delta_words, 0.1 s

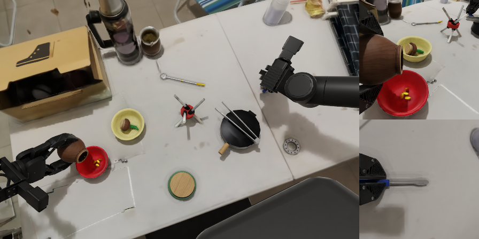R 351 837 438, 27 87 42, 85 -1 -52, 12. L -325 744 153, 54 67 51, -32 73 -61, 80. Camera 862, 0 95 31, 100 0 0

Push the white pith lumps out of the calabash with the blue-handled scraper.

R left 1 up 39 away 6 tipaway 1 tipleft 1 close 12 L right 0 tipaway 0 close 41
